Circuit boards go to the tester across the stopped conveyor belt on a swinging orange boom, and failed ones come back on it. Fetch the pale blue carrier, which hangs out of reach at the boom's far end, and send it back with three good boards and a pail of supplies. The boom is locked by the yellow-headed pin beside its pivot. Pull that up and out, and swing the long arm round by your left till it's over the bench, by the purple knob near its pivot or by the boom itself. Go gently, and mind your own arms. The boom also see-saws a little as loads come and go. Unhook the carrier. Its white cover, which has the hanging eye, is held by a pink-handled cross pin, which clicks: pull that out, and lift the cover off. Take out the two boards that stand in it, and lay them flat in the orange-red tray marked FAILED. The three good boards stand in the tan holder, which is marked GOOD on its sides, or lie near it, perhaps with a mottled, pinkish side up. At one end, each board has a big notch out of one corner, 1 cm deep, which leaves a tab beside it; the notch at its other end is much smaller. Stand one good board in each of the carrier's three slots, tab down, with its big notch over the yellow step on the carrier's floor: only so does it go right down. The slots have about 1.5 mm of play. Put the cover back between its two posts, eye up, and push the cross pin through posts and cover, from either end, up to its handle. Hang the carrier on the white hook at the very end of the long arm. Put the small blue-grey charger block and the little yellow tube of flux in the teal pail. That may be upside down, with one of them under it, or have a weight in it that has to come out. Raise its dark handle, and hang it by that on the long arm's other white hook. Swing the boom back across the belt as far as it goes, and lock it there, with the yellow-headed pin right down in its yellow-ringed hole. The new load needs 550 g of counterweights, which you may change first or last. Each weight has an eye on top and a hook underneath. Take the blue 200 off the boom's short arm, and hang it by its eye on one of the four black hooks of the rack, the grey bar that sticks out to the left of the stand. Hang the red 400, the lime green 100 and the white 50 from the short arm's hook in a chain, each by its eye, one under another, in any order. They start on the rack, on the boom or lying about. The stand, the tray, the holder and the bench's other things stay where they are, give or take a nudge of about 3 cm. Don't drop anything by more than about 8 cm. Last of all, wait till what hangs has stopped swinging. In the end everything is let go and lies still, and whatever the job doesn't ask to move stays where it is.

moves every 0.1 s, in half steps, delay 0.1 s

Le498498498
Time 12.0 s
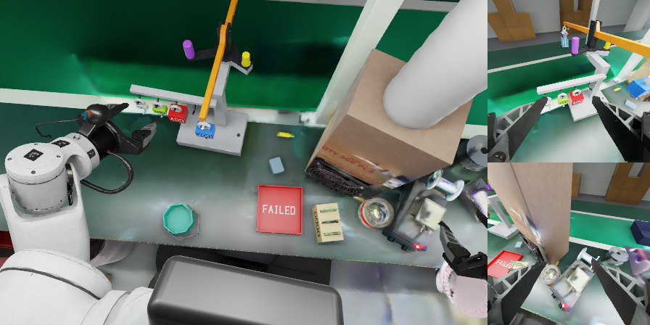C574 R610665268486557581598498518082e555648172 L444665326538558572589499454083e432653205

L502500502505502505500e489494494
L507498505510506510500e476488488
L513498506512510512500e462480482
L519496505515512514500e454474479
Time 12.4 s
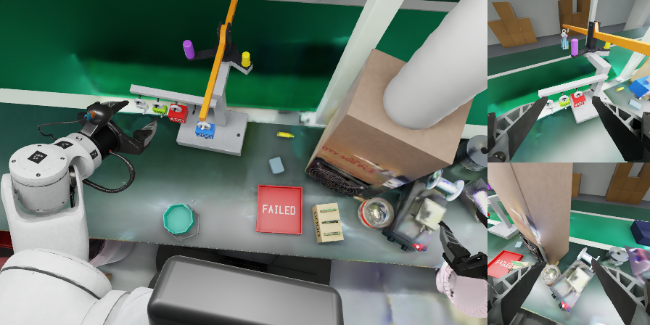C574 R610665268486557581598498518082e555648172 L445664328537555574588506452083e429651203

L527496504518512513500e447466475
L536494500520512511500e441458474
L543494493519512505500e437452476
L551492487518510499500e435446479
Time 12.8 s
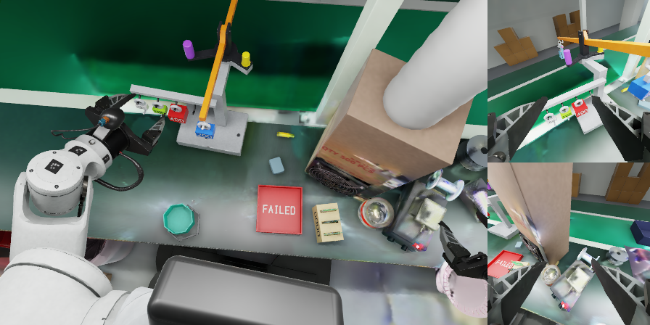C574 R610665268486557581598498518082e555648172 L449662330538548579584519449083e420646200

L549496479515506493500e436442483
L548498472512504488500e439440486
L539502467507500485500e442438492
L528508465503496481500e445440499
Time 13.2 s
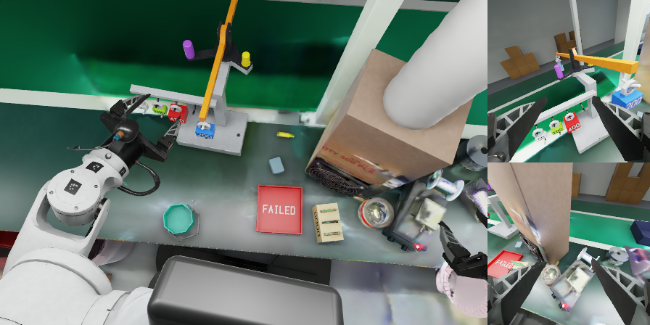C574 R610665268486557581598498518082e555648172 L459658327543532584584522449083e406633196

L520514464499492480500e450442503
L510520464493490481500e456448505
L504522465491490483500e465454508
L499520470491490485500e473462507
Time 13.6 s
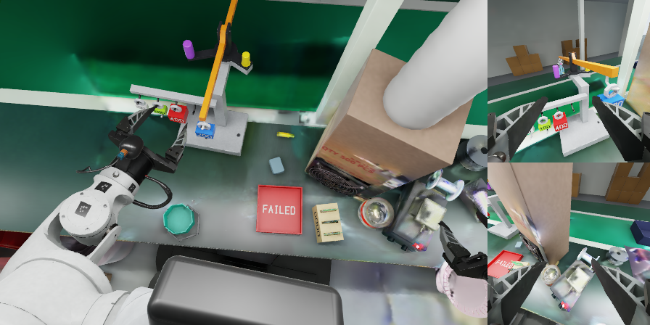C574 R610665268486557581598498518082e555648172 L462659322541526587589510455083e397623197

L498520474492492489500e481472507
L497514484495494495500e489484504
L501508492e494492503
hold
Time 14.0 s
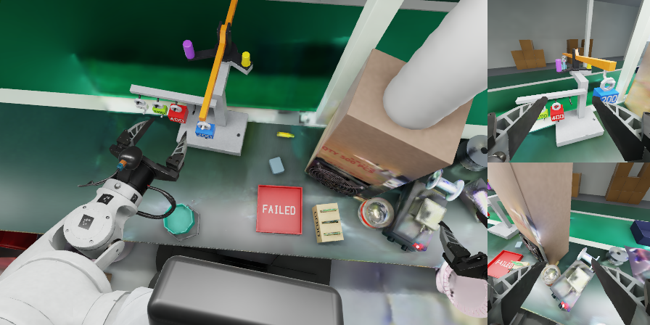C574 R610665268486557581598498518082e555648172 L461662317537527589592502461083e393618198

hold
hold
hold
L501502496508496497460
L503504491515492495460
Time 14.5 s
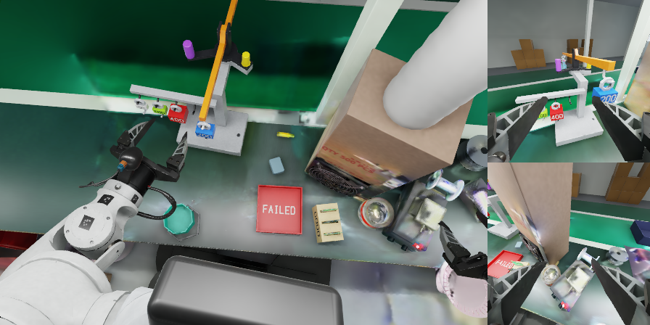C574 R610665268486557581598498518082e555648172 L461662317537525589592501462076e394618198

L526508475525488492474
L554502462534488486492
L569498462528492485500
L566492470520496488500
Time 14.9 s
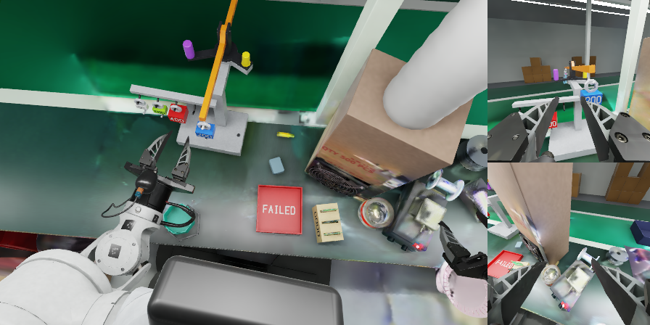C574 R610665268486557581598498518082e555648172 L468662311532504595595503468043e401626193

L548488484515500491500
L533494490509500492500
L515496495
L506500499
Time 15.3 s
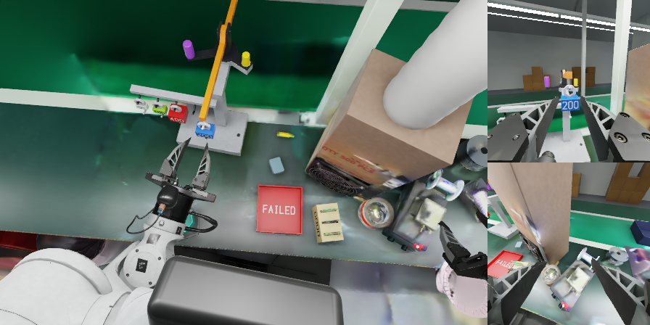C574 R610665268486557581598498518082e555648172 L477660307531493595595500469043e409632191

hold
hold
L502498514
L507496527
L512494536
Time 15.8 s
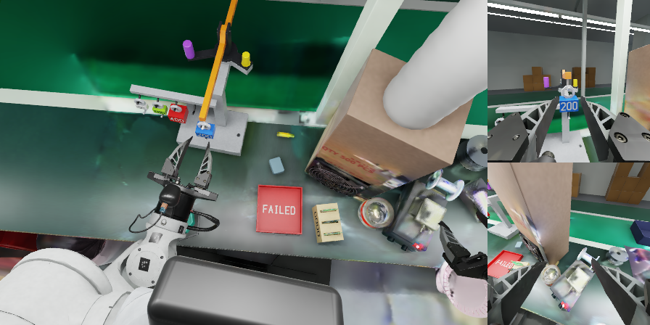C574 R610665268486557581598498518082e555648172 L478659309531493595595500469043e410633192

L513494542
L512494534
L509494527
L505498515500500500460
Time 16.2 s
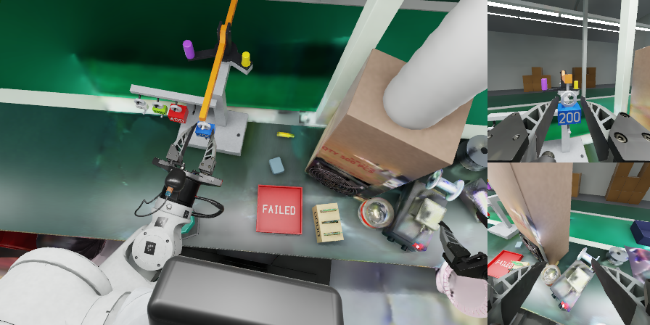C574 R610665268486557581598498518082e555648172 L480659315531493595595500469043e412638195

L501500506500500500460
L500502500500500500473
L500502500500500500474
L500502502498500500474
L498502502498500500474
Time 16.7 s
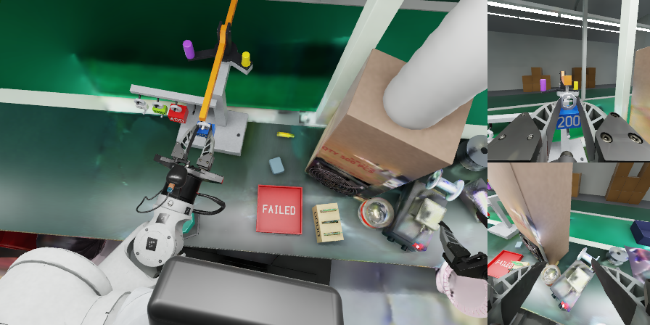C574 R610665268486557581598498518082e555648172 L481658317531493595595500469028e412639196

hold
hold
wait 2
L500494498
L500486498
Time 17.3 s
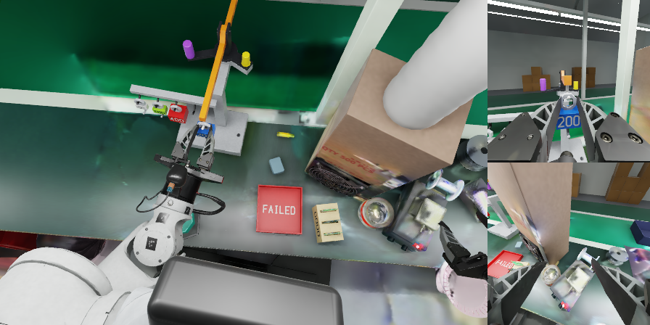C574 R610665268486557581598498518082e555648172 L481658317531493595595500469028e412639196

L498486486
L496484474
L492498463
L487508458
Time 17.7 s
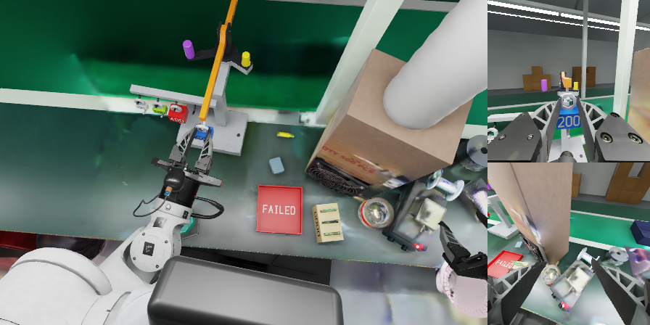C574 R610665268486557581598498518082e555648172 L480657314531494595595500469028e411637194

L479546495
L474580535
L466598563500498502490
L463600571
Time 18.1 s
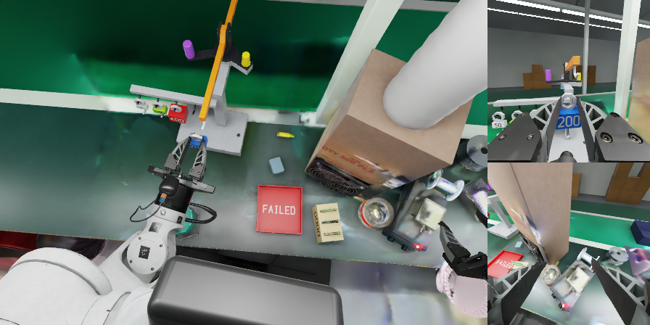C574 R610665268486557581598498518082e555648172 L475669315531495595595499469028e411638196

L469586568500498500490
L476566563
L494522550
L505490540
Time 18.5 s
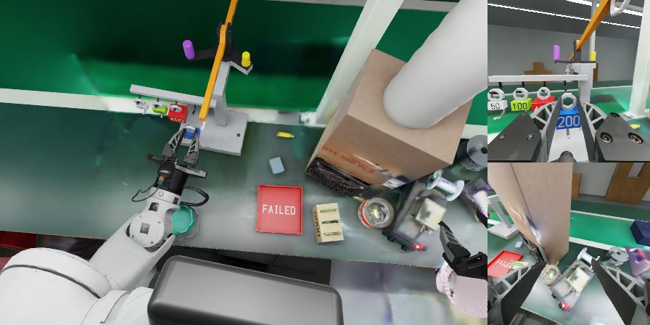C574 R610665268486557581598498518082e555648172 L468686327530496595596500470028e414646207

L510482521
L505488507
L504494501
L504494501
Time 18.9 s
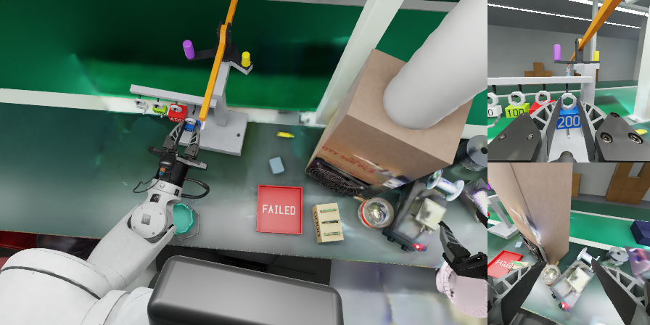C574 R610665268486557581598498518082e555648172 L469685331529496595596500470028e415647210

L504494501
L504494499
L502496500
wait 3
L503496506
L504492513
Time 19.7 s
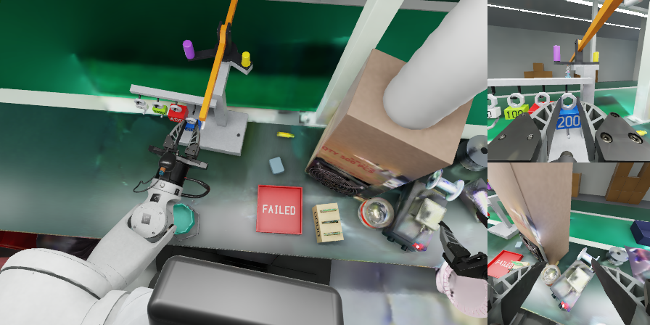C574 R610665268486557581598498518082e555648172 L469684331530495595595500470028e415648210

L506492521
L506496525
L504504524
L503508520
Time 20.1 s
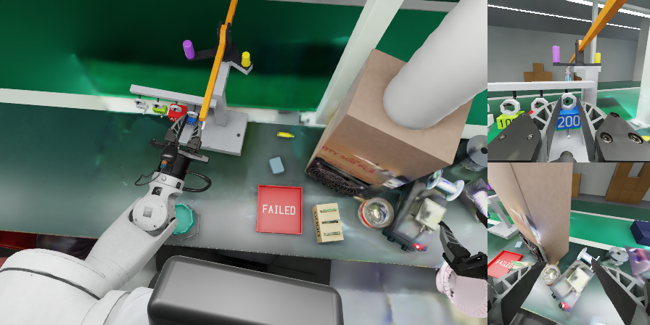C574 R610665268486557581598498518082e555648172 L470683335530495595595500470028e415649212

L503514516
L502518512
L501512506
L500504502
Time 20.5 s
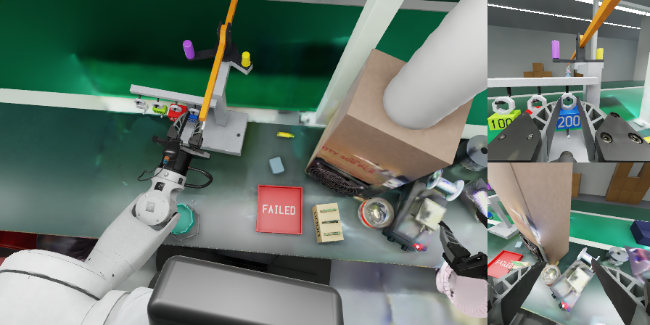C574 R610665268486557581598498518082e555648172 L471685338530495595595500470028e417650215

hold
hold
L500500500500500500514
L500500500500500500512
L500500500500500500509
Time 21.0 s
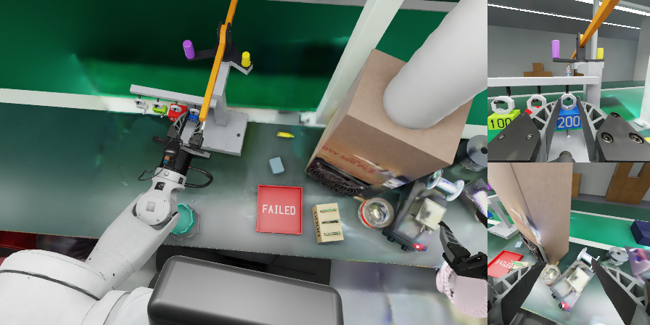C574 R610665268486557581598498518082e555648172 L471686338530495595595500470033e417651215

hold
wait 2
L495500483
L490500467
L472504456498498502505
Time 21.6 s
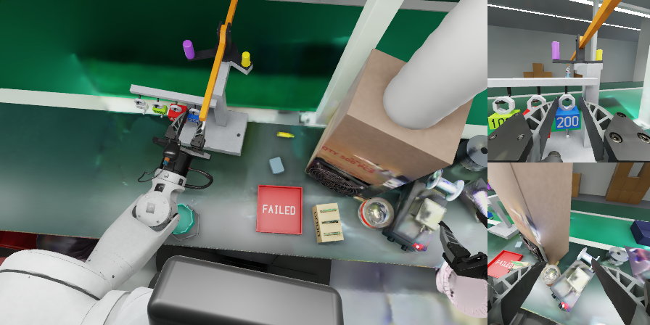C574 R610665268486557581598498518082e555648172 L471685336530494595595499470038e417650214

L457504453498496502505
L429508478500492502500
L407512504502488502500
L409510516502488502500
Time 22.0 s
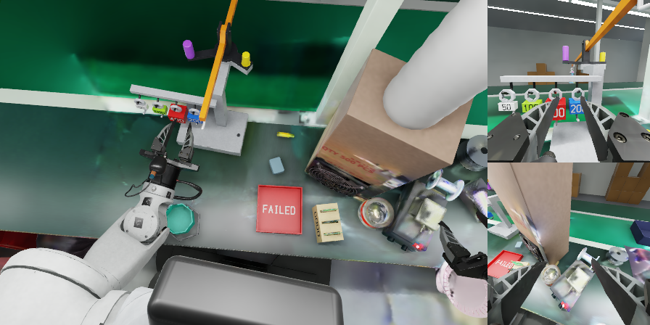C574 R610665268486557581598498518082e555648172 L460686330526494596597499474042e413646209

L423512515500490502500
L447508511500494502500
L463504506
L480500503
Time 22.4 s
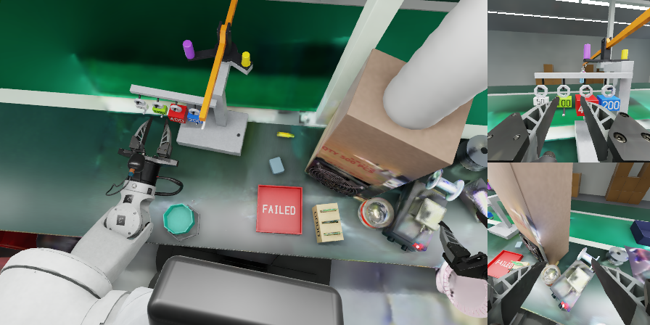C574 R610665268486557581598498518082e555648172 L447687333520493598598499480042e410645210

L490500502
hold
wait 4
L502498514
L505496528
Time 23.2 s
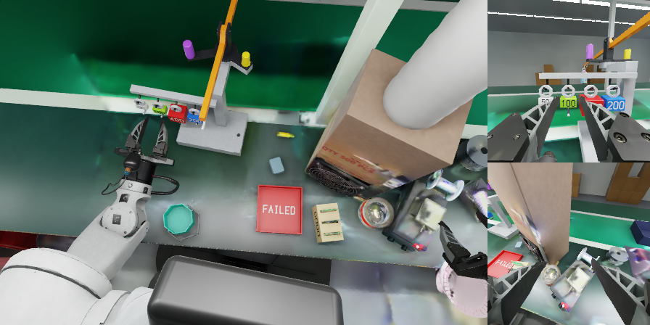C574 R610665268486557581598498518082e555648172 L445687334520493598598500480042e409644211

L509494539
L509494543
L508494537
L509496529
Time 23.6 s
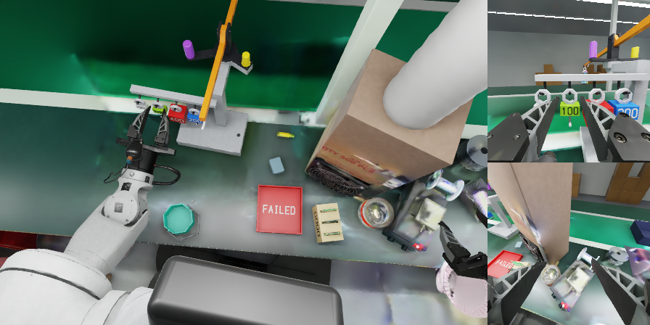C574 R610665268486557581598498518082e555648172 L446686341520493598598500480042e410646215

L507500515500498500460
L505500505500498500460
L502500500500500500473
L502500500500500500474
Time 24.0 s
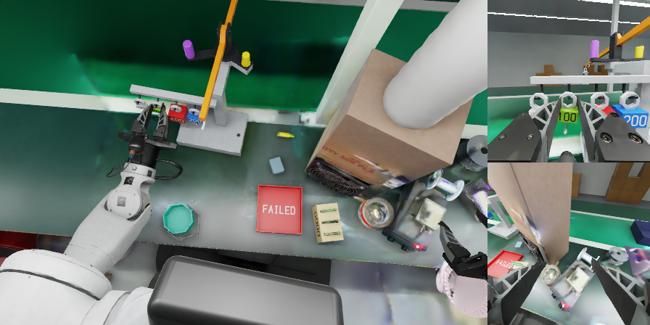C574 R610665268486557581598498518082e555648172 L446686343519493598598500481028e411647217

L502500500500500500474
L502500500500500500474
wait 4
L500494500
L500486498
L498484486
L494486475
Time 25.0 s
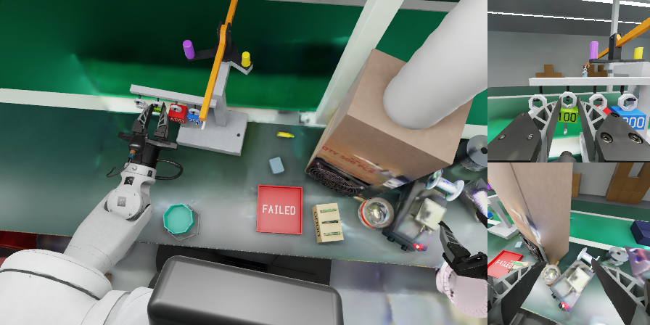C574 R610665268486557581598498518082e555648172 L447685343519493598598500481028e411647215

L495494458
L497496448
L534490439498508498490
L572482433497514496490
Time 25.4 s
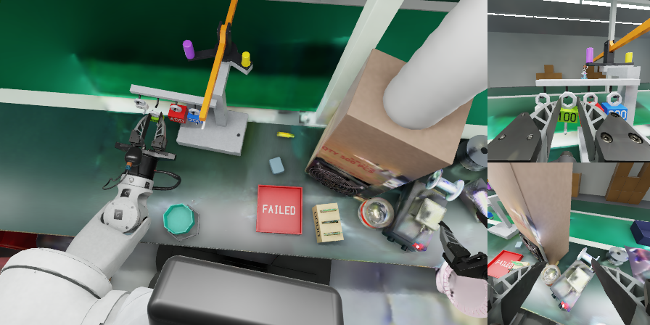C574 R610665268486557581598498518082e555648172 L447683334520493598598500480028e409644209

L598464422499516496490
L605454413497514494490
L597434412499512496490
L585422416502510500490
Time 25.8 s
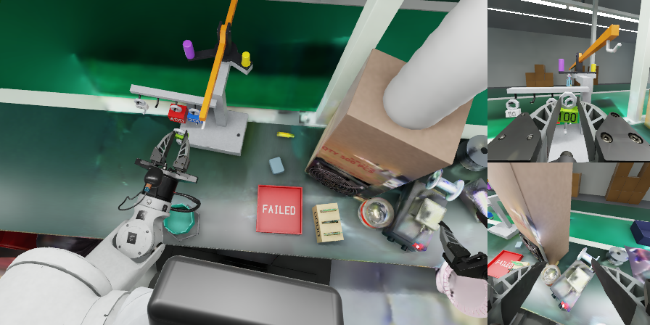C574 R610665268486557581598498518082e555648172 L464677321529493596596498471028e409640201

L560420437502506502490
L543422456500504502490
L523444490
L513466514
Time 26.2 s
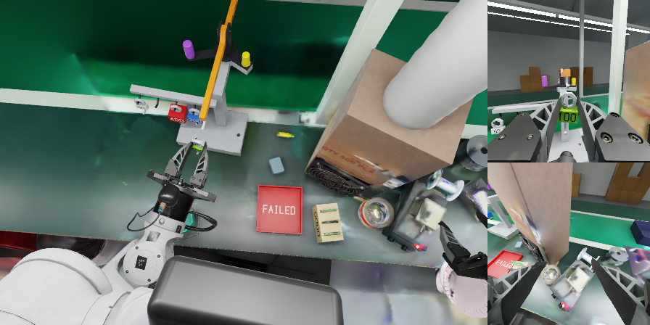C574 R610665268486557581598498518082e555648172 L478660308534493594594501466028e410633191

L505484515
L501488508
L500496502
L500496502
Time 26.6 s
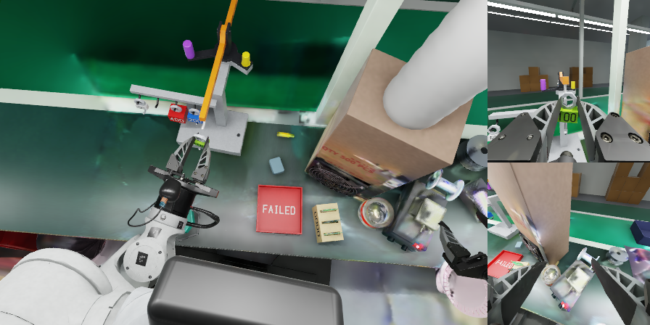C574 R610665268486557581598498518082e555648172 L479657310534493594594500466028e410633191

hold
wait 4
L501496506
L502492512
L504494522
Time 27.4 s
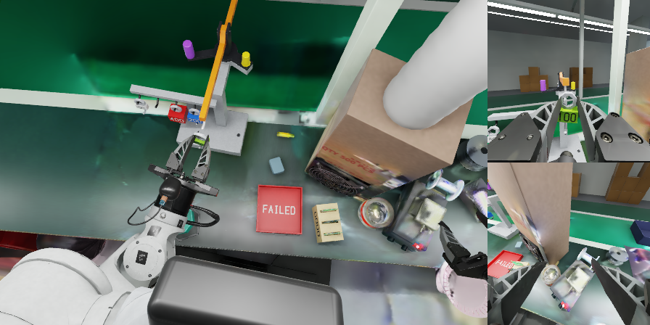C574 R610665268486557581598498518082e555648172 L479656311534493594594500466028e410634192

L504498526
L504502524
L503506520
L503512516
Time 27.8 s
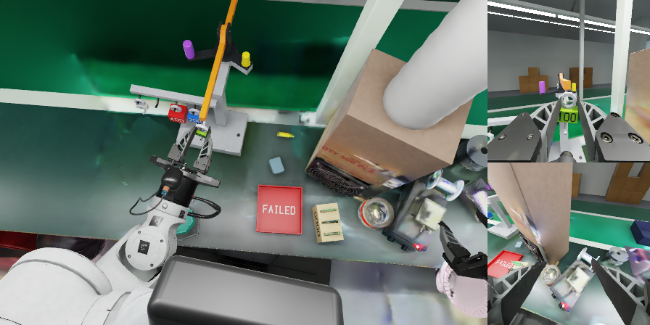C574 R610665268486557581598498518082e555648172 L480656315534493594594500465028e410636194

L502518510
L501512504
L500504502
hold
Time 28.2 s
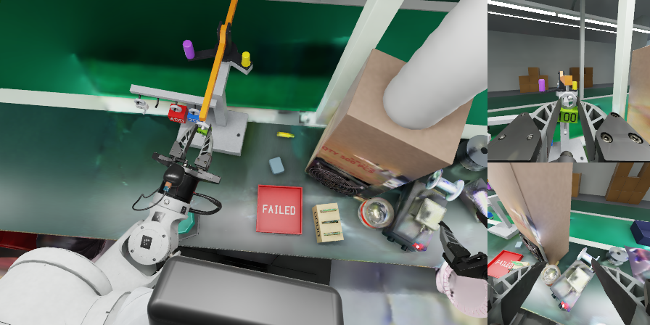C574 R610665268486557581598498518082e555648172 L480658317534493594594501466028e411638196

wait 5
L502502500500500500516
L502500500500500500516
L500500500500500500513
hold
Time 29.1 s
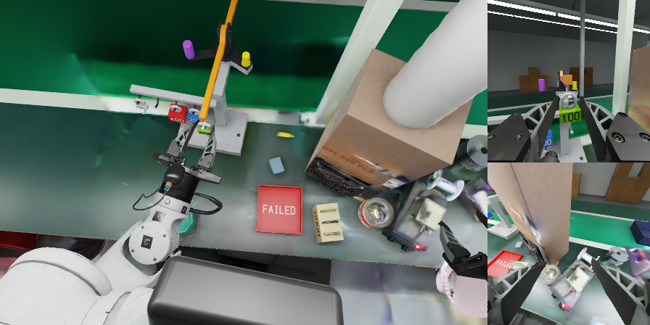C574 R610665268486557581598498518082e555648172 L481658317534493594594500466040e412638196

hold
hold
hold
L492500479
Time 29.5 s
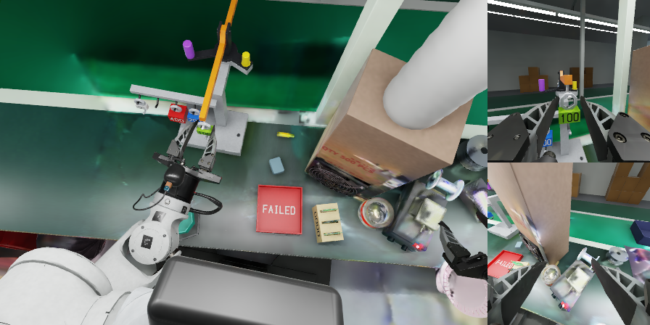C574 R610665268486557581598498518082e555648172 L481658317534493594594500466042e412638196

L485498460
L462500466496498503500
L444500479494496503500
L416514518492492503500
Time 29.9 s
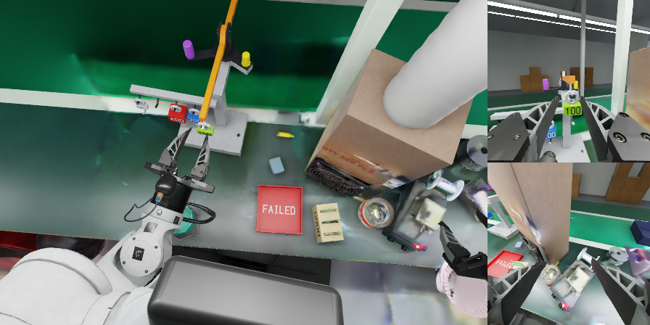C574 R610665268486557581598498518082e555648172 L477658312534493594594500466042e409633193

L395532552490490504500
L390548568493490505500
L392560569493490505500
L400572566492490503500
